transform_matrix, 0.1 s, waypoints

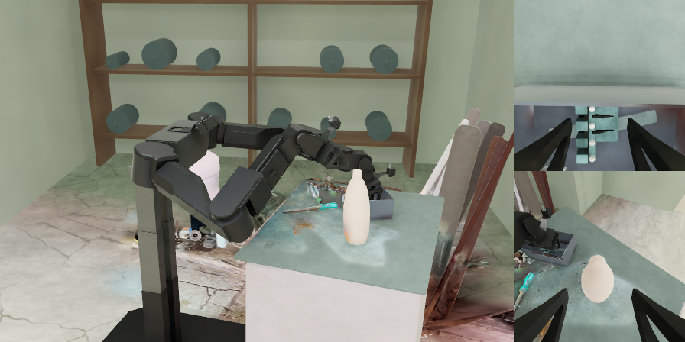R 658 -60 277, 67 50 -55, 60 -80 1, 65. L 747 256 31, 30 12 -94, 40 -92 1, 56. Base. Camera 839 -1546 787, -27 90 -34, 96 28 0
right matrix: 0.432 0.602 0.672 0.658 0.334 -0.799 0.501 -0.060 0.838 0.008 -0.546 0.277; gripper: 0.065
left matrix: 0.864 0.401 0.303 0.747 0.381 -0.916 0.125 0.256 0.327 0.007 -0.945 0.031; gripper: 0.056
base: 0.000 0.000 0.000

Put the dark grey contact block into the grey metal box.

right matrix: 0.430 0.598 0.676 0.658 0.326 -0.801 0.502 -0.059 0.842 0.005 -0.540 0.277; gripper: 0.066
left matrix: 0.866 0.398 0.301 0.745 0.379 -0.917 0.122 0.249 0.325 0.009 -0.946 0.027; gripper: 0.057
base: 0.000 0.000 0.001
